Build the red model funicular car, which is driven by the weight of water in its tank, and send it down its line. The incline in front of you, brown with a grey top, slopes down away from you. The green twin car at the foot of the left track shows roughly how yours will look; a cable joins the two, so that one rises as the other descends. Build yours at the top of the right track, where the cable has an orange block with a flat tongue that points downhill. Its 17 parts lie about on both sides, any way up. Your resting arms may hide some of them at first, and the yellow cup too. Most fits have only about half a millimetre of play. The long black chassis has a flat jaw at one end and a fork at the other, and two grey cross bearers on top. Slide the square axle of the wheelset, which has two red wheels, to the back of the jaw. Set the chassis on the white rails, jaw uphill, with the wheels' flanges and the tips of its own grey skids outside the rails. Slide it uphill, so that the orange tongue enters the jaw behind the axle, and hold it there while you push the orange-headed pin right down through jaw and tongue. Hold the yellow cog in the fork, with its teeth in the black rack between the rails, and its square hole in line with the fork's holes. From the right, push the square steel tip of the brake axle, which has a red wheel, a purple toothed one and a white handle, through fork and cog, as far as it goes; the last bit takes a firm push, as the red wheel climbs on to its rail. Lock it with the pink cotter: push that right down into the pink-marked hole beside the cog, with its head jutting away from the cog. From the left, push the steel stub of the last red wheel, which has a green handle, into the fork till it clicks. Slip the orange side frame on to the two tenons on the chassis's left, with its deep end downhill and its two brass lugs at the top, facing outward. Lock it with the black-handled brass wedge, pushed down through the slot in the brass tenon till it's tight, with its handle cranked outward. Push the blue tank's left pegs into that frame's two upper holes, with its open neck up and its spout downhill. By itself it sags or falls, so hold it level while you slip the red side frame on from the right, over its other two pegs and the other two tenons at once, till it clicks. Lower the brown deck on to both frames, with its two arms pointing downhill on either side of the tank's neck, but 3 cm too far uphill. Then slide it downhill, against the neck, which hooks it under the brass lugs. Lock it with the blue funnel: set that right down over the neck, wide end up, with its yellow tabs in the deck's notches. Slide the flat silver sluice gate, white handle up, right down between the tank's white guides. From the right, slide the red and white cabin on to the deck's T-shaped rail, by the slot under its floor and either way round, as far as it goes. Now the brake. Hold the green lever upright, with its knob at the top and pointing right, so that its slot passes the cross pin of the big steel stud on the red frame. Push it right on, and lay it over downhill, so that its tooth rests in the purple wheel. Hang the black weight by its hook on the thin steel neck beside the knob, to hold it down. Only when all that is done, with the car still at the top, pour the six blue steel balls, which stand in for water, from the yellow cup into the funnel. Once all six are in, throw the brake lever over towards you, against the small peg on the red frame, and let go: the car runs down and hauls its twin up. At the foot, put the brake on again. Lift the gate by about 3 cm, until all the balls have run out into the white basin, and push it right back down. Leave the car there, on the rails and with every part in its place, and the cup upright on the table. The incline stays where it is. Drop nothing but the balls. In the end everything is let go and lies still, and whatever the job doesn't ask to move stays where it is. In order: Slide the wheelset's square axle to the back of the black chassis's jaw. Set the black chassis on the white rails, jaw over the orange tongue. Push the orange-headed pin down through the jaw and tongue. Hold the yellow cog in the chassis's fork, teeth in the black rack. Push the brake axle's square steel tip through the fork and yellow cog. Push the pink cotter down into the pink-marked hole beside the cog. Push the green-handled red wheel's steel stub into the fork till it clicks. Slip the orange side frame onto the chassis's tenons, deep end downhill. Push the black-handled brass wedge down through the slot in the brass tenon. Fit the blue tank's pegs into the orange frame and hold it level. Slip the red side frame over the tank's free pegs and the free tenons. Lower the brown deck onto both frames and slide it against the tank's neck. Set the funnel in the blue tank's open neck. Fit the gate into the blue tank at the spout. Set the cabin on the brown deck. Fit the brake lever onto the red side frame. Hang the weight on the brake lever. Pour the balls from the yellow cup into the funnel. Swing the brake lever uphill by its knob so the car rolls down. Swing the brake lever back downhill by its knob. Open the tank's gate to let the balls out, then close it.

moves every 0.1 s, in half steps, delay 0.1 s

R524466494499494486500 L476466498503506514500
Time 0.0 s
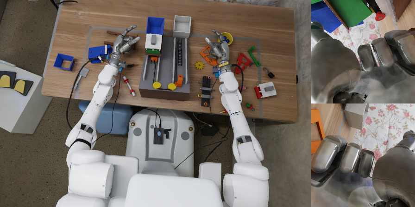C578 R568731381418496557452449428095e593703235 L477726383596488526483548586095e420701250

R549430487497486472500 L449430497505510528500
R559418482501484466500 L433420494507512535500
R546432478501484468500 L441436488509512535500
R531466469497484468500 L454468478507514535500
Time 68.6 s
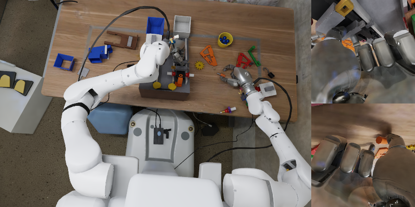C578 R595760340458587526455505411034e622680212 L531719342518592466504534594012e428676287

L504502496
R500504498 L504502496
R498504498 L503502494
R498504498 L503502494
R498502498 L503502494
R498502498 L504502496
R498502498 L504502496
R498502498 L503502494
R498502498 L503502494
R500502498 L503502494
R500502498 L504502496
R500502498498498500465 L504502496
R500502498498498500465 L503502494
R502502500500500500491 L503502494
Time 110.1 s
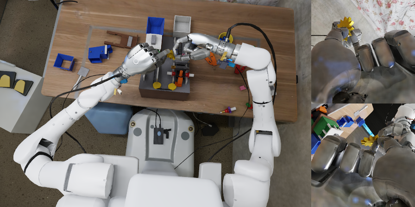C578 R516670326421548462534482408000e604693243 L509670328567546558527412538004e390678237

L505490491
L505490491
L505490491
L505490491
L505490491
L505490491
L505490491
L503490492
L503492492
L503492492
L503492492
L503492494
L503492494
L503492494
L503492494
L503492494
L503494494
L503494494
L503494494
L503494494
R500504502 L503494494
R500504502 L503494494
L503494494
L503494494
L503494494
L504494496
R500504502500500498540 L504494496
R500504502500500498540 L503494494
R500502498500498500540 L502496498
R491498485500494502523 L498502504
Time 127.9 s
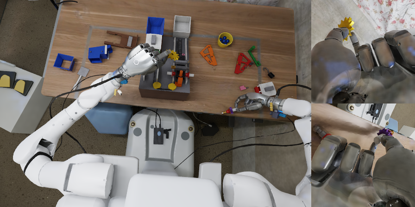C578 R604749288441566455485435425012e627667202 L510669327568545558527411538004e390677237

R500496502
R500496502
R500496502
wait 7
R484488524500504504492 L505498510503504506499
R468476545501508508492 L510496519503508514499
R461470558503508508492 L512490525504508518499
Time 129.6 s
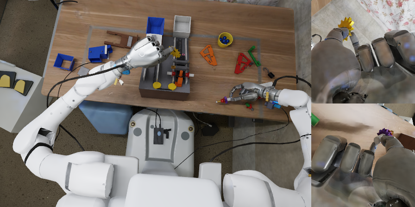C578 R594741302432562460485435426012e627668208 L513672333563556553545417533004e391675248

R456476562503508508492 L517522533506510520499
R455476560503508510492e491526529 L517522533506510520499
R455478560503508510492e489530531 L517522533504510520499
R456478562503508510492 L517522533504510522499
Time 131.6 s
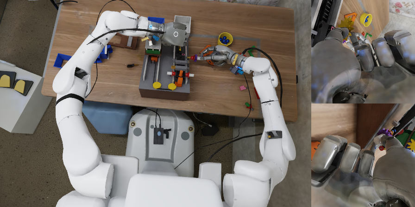C578 R557730352411542482484434427012e612688239 L527710362524586545596473500004e428661296

L522522518501508514499
L514534521501508516499
L516538519502508518499
L515526515501506514499
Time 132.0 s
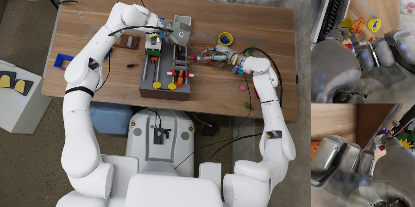C578 R557730353411542482484434426012e612688239 L530718367516588545599485494004e439655301

L511512511503504508499
L506512501
L504516496
L501518492e498498500
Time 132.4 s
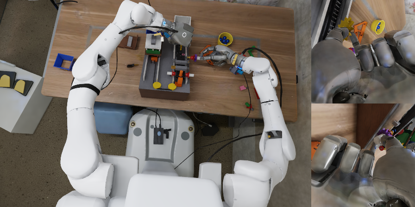C578 R557731353411542482484434426012e612688239 L532721368513588546599490492004e445652302

L499518492e498496500
L494518497
L498514496500502502499
L501514494
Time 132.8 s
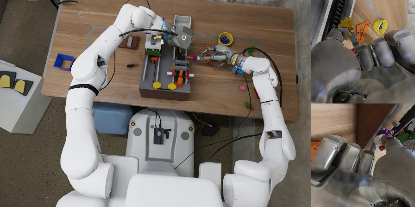C578 R557731353411542482484434426012e612688239 L532724367512588546599490492004e445653302

L502510496
L504504496
L504500498
L504500498
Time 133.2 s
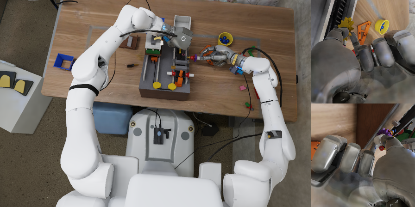C578 R557731353411542482484434426012e612688239 L532726367512588546599491491004e445653302

L504500498
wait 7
L502508496500500502499
L501516492500500504499
L501514488
L501506488
L501502494
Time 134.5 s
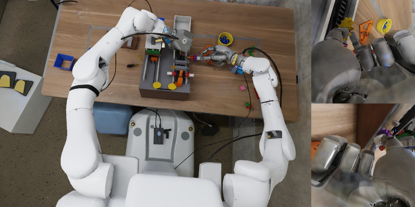C578 R557731353411542482484434426012e612688239 L532728365511588546599492491004e445654302

L502500500
L502498496
L501496494
L499494490
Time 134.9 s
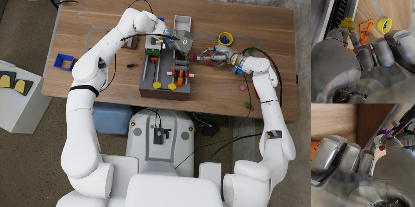C578 R557731353411542482484434426012e612688239 L533728364511588546599493491004e444655301

L499494488
L499492486
L497492486
L497494488
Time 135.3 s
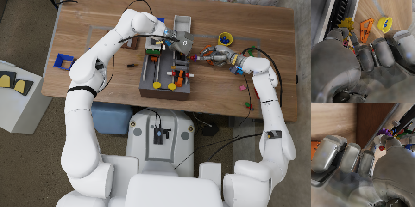C578 R557731353411542482484434426012e612688239 L532727362510588546599493491004e442656301

L499496494
hold
hold
hold
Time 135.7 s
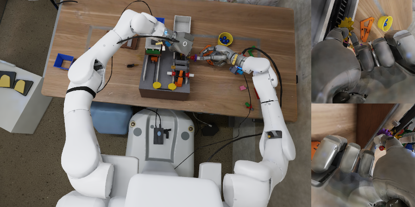C578 R557731353411542482484434426012e612688239 L532727361511588546599493491004e441656301

L499496492496500502499
L500494484496502504499
L500490484486502505499
L501486486474500504499
L501484488472500503499
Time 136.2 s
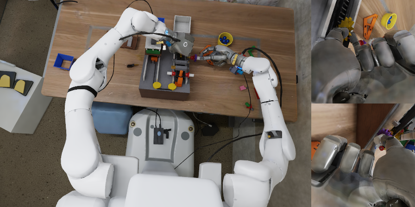C578 R557731353411542482484434426012e612688239 L532726358509592539599494491004e444654301

L501488486474500504499
L501490492484500503499
L502498496494500503499
L500504498
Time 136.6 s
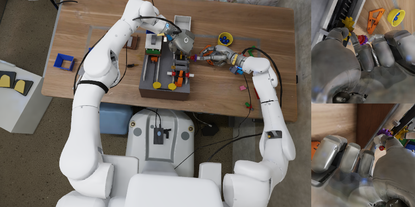C578 R557731353411542482484434426012e612688239 L532725356507596525600495492004e456647303

L500508496
L499510494e494496501
L500508496e496494502
L498508496
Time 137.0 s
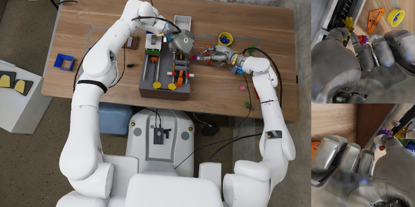C578 R557731353411542482484434426012e612688239 L532725356508596525600494493004e455647303

L500508496
L500508496
L500508496
L500508496
L500508496
L500508496
L500508496
L500508496
L500508496
L500508496
L500508496
L500506496498500502500
L499506494496498502500
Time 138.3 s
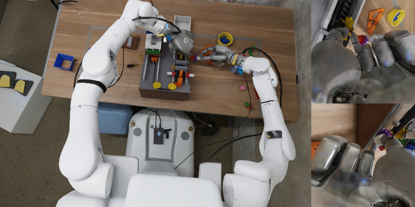C578 R557731353411542482484434426012e612688239 L532725356507596525600494493004e455646303

L499504494496496502500
L499504492496496502500
L499506492
L499506492
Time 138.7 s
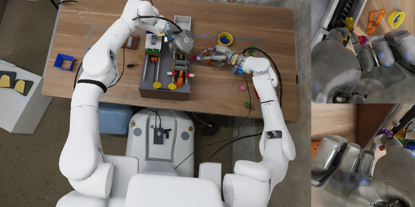C578 R557731353411542482484434426012e612688239 L532725356506597524600495495004e455646303

L499508492
L499510492
L499510492e502494502
L499510492e502494502
L497510492
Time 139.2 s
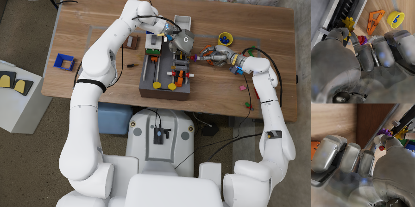C578 R557731353411542482484434426012e612688239 L532725356506597524600494496004e455646303

L499508492
L499508492
L500506496
L500504496
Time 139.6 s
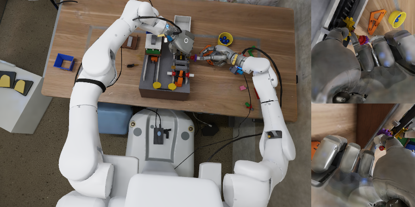C578 R557731353411542482484434426012e612688239 L532726355506597524600495495004e455646304

L500504496
hold
hold
hold
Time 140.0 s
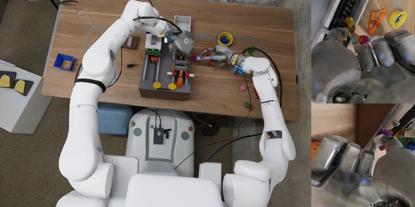C578 R557731353411542482484434426012e612688239 L532726355506597524600496495004e455646304

hold
R498500500504500502492
R496498500508498501492
R494500499508498503492
R496500498506498503492
R492502499
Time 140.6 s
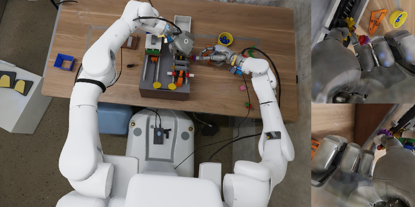C578 R555730353411541482486438423012e611689238 L532726355506597523600496495004e455646303

R490500501
R492500501
R490500501
R488502501
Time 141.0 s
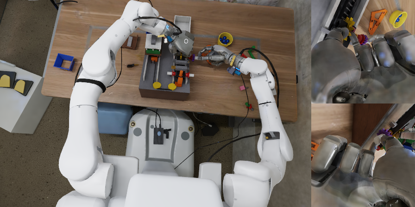C578 R554730353410541483487438423012e611689238 L532726355506597523600496495004e455646303

R490500501
R496500500
hold
hold
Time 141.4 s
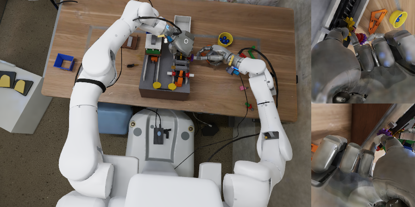C578 R552730353410541482487438423012e610690238 L532726355506597523600496495004e455646303

hold
R496500500
R494500501
R490500501
R490500501
R490500501
R488500499
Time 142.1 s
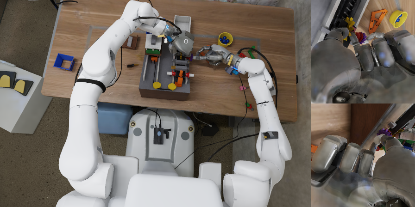C578 R551730353411541483486438423012e610690238 L531726355505597523600496495004e455646303

R484500498
R480500496502498500492
R475498494502496502492
R471498493500494504492
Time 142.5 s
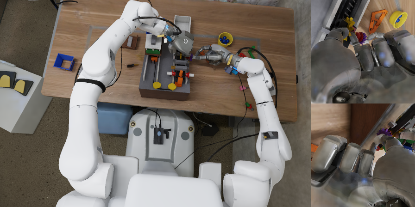C578 R551730354411542483485439422012e610690238 L531726355505597523600496495004e455646304

R473498490500494504492
R469496489501494506492
R463496487501494506492
R463496487501494506492
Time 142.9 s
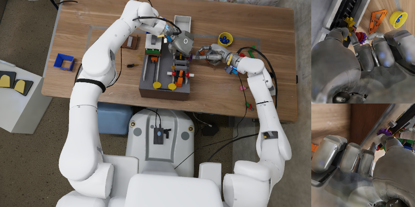C578 R551730354411542483486439422012e610690238 L531726355505597523600496495004e455646304

R465496487499494506492
R466498485499494506492
R466498485499494506492
R466498485499492506492
R466498485499492506492
R468498485499494506492
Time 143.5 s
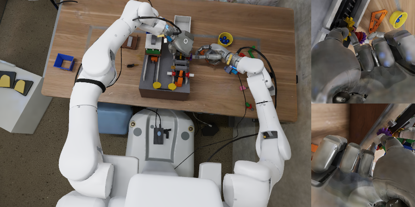C578 R551730354411542483486439422012e609690239 L531726355505597523600496495004e455646304

R468498485500494504492
R466498485500494504492
R468498485498494504492
R468498485499492506492
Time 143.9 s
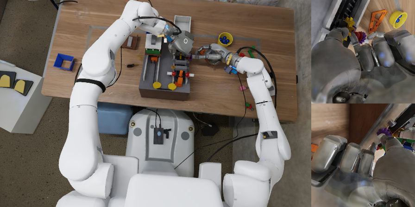C578 R550730354411542484485439422012e609690239 L531726355505597523600496495004e455646304

R468498485499492506492
R468498485498494504492
R468498485498494504492
R468498485500494504492
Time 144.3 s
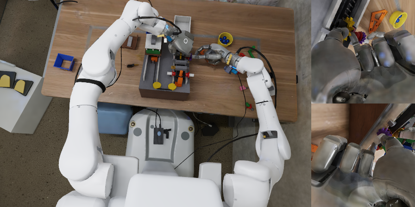C578 R550730354411542483486439422012e609690239 L531726355505597523600496495004e455646304

R468498485501492506492
R468498485501492506492
R468498485498494504492
R468498483498494504492
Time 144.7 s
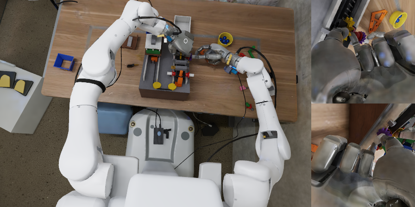C578 R550730354411542484486439422012e609690239 L531726355505597523600496495004e455646304

R468498483498494504492
R470498485501492506492
R470498485501492506492
R470498485499494506492
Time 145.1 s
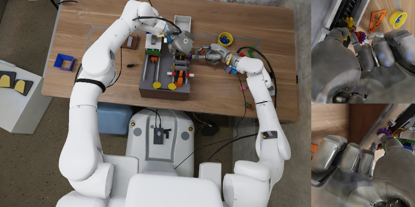C578 R550730354411542484486439422012e609690239 L531726355505597523600496495004e455646304

R468498483498494504492
R468498485498494504492
R470498485498492504492
R470498485498492504492
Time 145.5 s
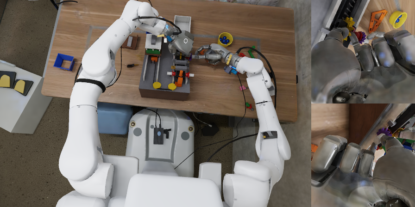C578 R550730354411542484486439422012e609690239 L531726355505597523600496495004e455646304

R477500486498494504492
R481500488498496504492
R485500489498498502492
R491502493
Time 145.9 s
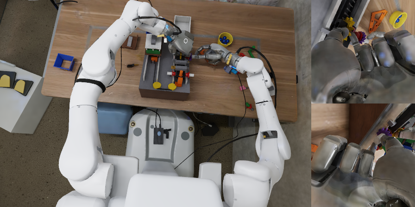C578 R550730354411542484486439422012e609690239 L531726355505597523600496495004e455646304

R495502494500498500492
R500502496500500500492
R500502496
R500502496
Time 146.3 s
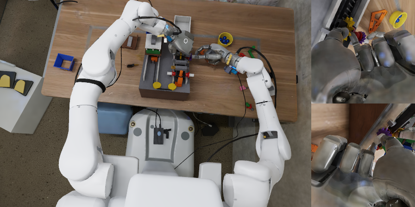C578 R550730354411542484485439422012e610690238 L531726355505597523600496495004e455646304

R498502496
R498502496
R500502496
R498502496
R498502496
R498502496
R498502496
R498502496
R500502496
R500502496
R498502496
R498502498
R498502498
R500504496498502502492
R499504494498504504492
R499504494499506506492
R499504494501506506492
